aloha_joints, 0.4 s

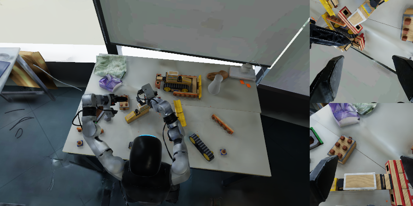R joints -84 -10 20 31 50 66 -7, 444 64 180, 68 51 -53, 58 -81 -3, 80. L joints -101 66 -66 53 85 -81 30, 384 180 209, 47 -59 -66, 20 79 -57, 63. Camera -153 -39 1107, 51 3 -86, 7 -100 0
[-1.768, 1.146, -1.148, 0.928, 1.486, -1.417, 0.517, 0.77, -1.472, -0.168, 0.341, 0.540, 0.869, 1.149, -0.129, 0.97]

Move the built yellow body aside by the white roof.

[-1.768, 1.146, -1.148, 0.928, 1.486, -1.417, 0.517, 0.77, -1.238, -0.184, 0.310, 0.158, 0.944, 1.260, -0.303, 1.00]
